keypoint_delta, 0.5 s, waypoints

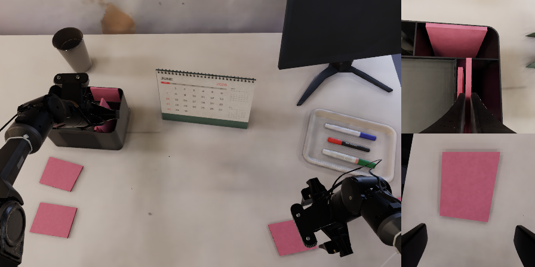R 243 775 153, -10 99 -3, -29 0 96, 90. L -274 727 417, 14 87 47, 99 -12 -9, 5. Camera 849, -2 90 44, 100 2 0

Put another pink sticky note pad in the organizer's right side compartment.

R500500500501500496499500504 L501501499494501499505500498
